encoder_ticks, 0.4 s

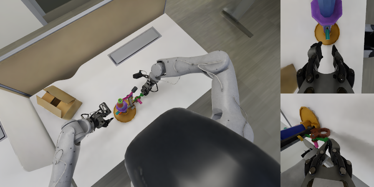R joints 11 -46 -44 -81 53 -4 42, 410 -176 70, -4 58 -81, 6 -81 -58, 0. L joints 35 -42 -29 -96 32 -48 -42, 395 97 158, 1 -66 -75, -100 -2 1, 29. Camera 189 17 1007, 24 -18 -95, -61 -79 0
2171,1529,1548,1131,2654,2004,2526,0,2443,1574,1718,950,2410,1499,1567,29

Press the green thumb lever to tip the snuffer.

2157,1523,1548,1142,2652,1997,2520,0,2443,1574,1718,950,2410,1499,1567,29
